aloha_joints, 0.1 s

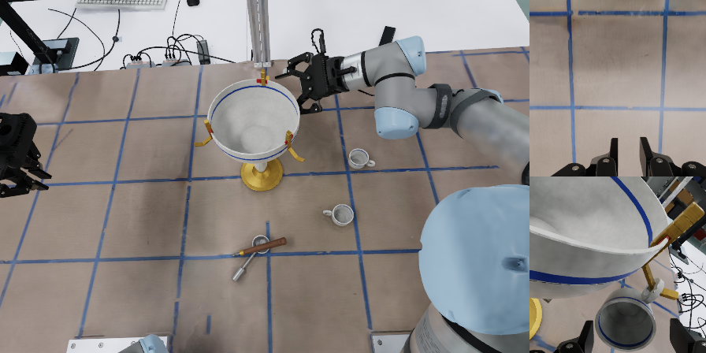R joints 86 -63 96 -138 -32 -113, 684 -59 221, 21 84 -50, 81 14 56, 69. L joints -63 -78 -105 -87 90 116, 421 431 305, 0 0 -100, -100 0 0, 22. Camera 170 -36 814, 42 4 -91, -3 -100 -5
[-1.099, -1.353, -1.834, -1.517, 1.571, 2.026, 0.25, 1.504, -1.104, 1.682, -2.404, -0.557, -1.978, 0.78]

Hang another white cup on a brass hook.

[-1.099, -1.353, -1.834, -1.517, 1.571, 2.026, 0.25, 1.452, -1.182, 1.707, -2.267, -0.608, -2.154, 0.78]
